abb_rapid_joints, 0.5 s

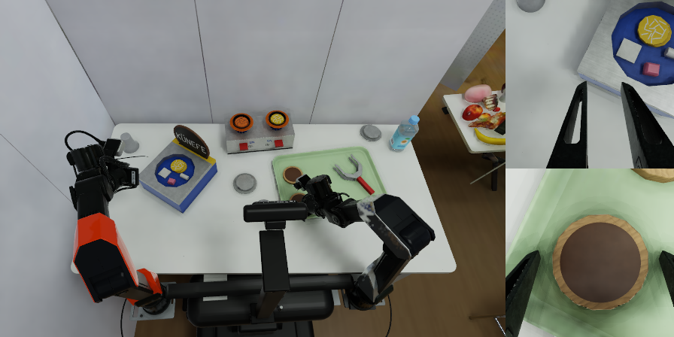R joints 33 98 -33 -15 1 -1, 281 -147 19, 52 35 -78, 55 -83 -1, 91. L joints 23 79 -68 33 -23 21, 302 384 195, 70 -9 -71, -13 -99 1, 26. Camera -169 40 955, 53 -2 -85, -1 -100 1
T_ROB_R: MoveAbsJ [33.2,97.5,-32.7,-15.1,0.6,-1.2], vmax, fine, tool0;
T_ROB_R: g_MoveTo 91.4;
T_ROB_L: MoveAbsJ [22.7,79.5,-67.7,33.3,-23.4,20.8], vmax, fine, tool0;
T_ROB_L: g_MoveTo 25.5;

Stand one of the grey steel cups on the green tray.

T_ROB_R: MoveAbsJ [37.5,86.4,-36.3,-1.1,0.1,-0.9], vmax, fine, tool0;
T_ROB_R: g_MoveTo 90.7;
T_ROB_L: g_MoveTo 26.7;
